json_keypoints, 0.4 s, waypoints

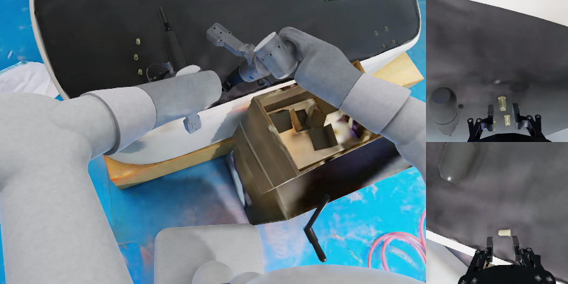R 591 -1 811, 33 21 -92, 74 -67 11, 28. L 599 203 807, 58 31 -75, -55 83 -7, 28. Camera 154 193 1486, 33 -19 -92, -8 -98 17
{"right": {"points": [550.9, -26.5, 921.0, 573.3, 14.9, 808.0, 608.8, -17.3, 813.5]}, "left": {"points": [529.4, 166.0, 897.5, 586.1, 223.3, 805.5, 612.0, 183.5, 809.0]}}

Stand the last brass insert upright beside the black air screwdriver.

{"right": {"points": [551.8, -27.2, 922.8, 574.8, 13.8, 809.7, 610.8, -18.6, 815.8]}, "left": {"points": [524.8, 164.9, 920.9, 581.5, 222.7, 829.1, 607.9, 182.5, 832.7]}}
